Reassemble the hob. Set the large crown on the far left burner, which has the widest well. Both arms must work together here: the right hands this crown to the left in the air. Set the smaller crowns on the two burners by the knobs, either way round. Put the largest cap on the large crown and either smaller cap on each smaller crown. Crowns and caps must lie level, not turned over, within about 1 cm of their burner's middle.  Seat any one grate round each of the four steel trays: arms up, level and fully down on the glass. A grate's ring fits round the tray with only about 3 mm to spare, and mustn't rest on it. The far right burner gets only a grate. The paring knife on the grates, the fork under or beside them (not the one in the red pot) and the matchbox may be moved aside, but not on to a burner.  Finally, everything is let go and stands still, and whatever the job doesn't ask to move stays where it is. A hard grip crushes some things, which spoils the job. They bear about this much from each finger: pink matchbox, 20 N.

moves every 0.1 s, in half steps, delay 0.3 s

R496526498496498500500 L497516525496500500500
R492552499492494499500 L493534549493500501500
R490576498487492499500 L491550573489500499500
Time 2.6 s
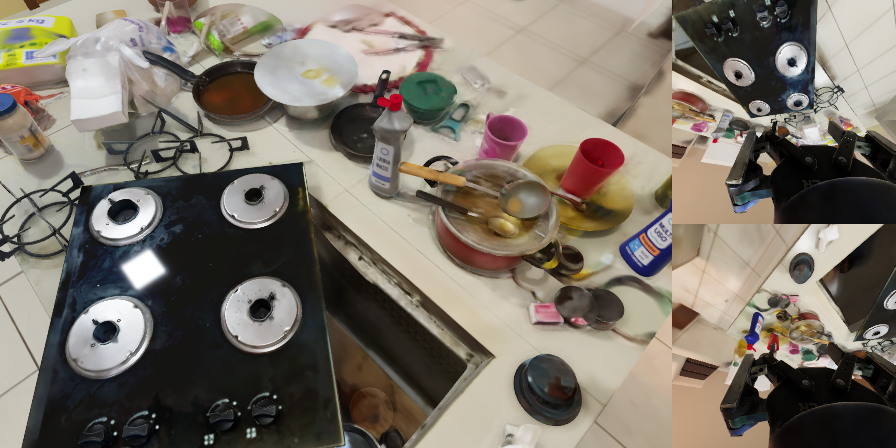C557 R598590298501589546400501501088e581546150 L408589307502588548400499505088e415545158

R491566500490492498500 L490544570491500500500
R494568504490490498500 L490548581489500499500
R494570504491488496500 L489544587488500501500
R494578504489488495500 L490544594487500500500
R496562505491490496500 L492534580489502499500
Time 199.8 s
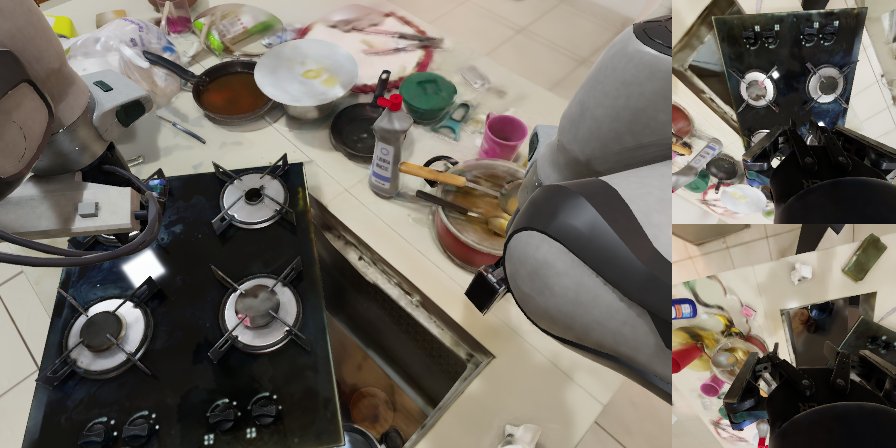C557 R552625307500600500416500445079e584521197 L435622326500600501401500489031e420520212

L503518517497494501500
L501514516
L497508512
L494502508
L492498503
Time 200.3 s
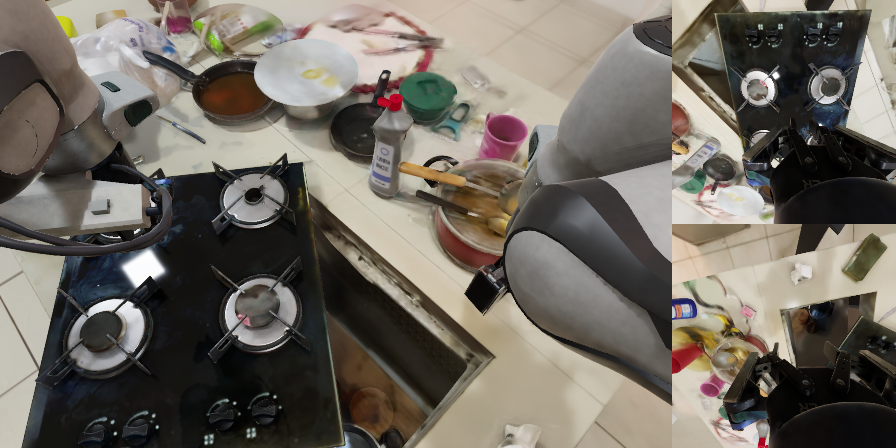C557 R552625307500600500416500445079e584521197 L436624327500600499401500486031e420520214

L493496501
L495496498
L495496496
L495496496
L496496494
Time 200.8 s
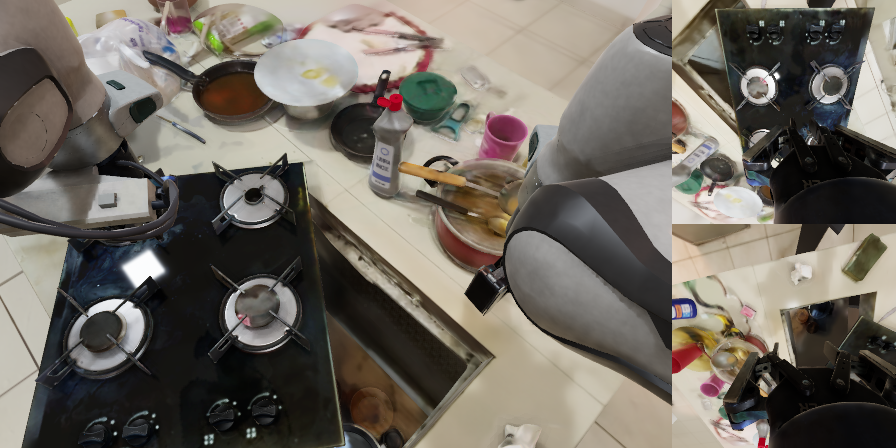C557 R552625307500600500416500445079e584521197 L436624329500600499401500485031e420520216

L496496494
L496496494
L496496494
L494498493
L496498494
L496500494
L497500497
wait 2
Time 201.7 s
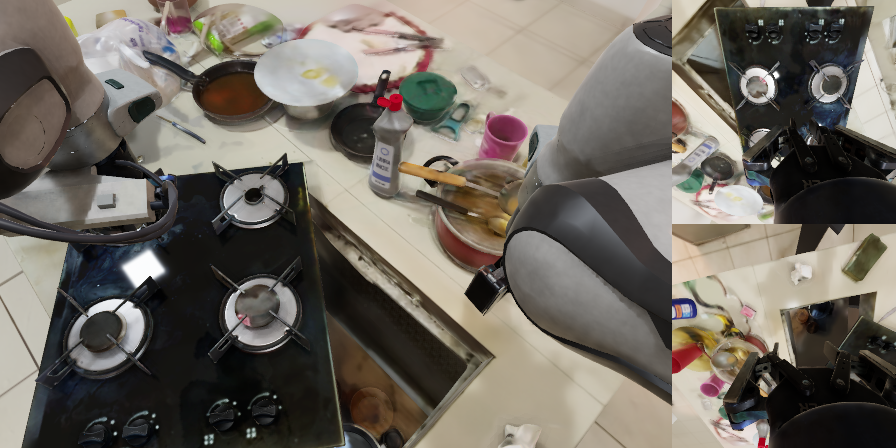C557 R552625307500600500416500445079e584521197 L436624328500600500401500485031e420520215

hold
hold
hold
hold
hold
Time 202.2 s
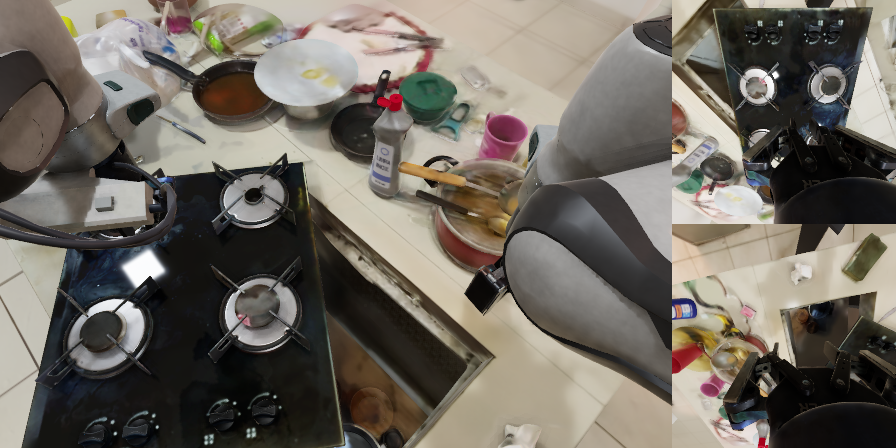C557 R552625307500600500416500445079e584521197 L435624328500600500401500485031e420520215

hold
hold
hold
hold
hold
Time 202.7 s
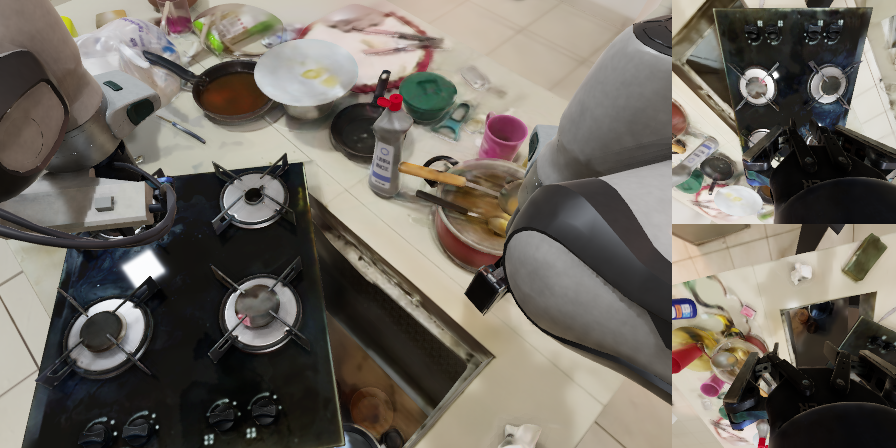C557 R552625307500600500416500445079e584521197 L435624328500600500401500485031e420520215

hold
hold
hold
hold
hold
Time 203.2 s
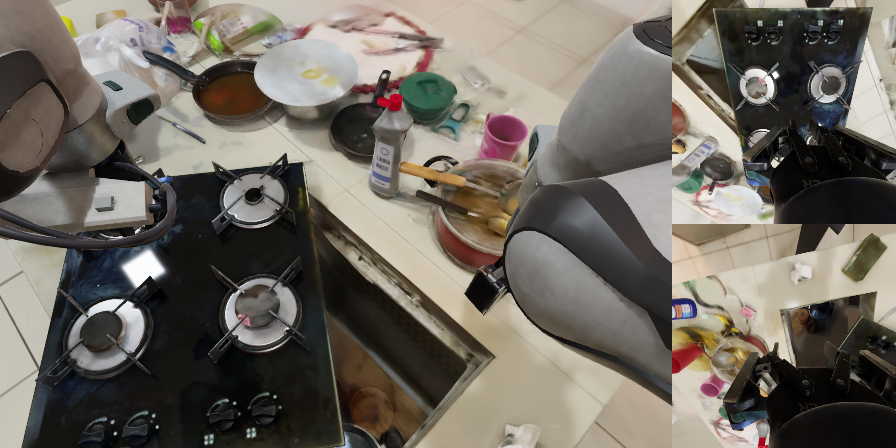C557 R552625307500600500416500445079e584521197 L435624328500600500401500485031e420520215

done
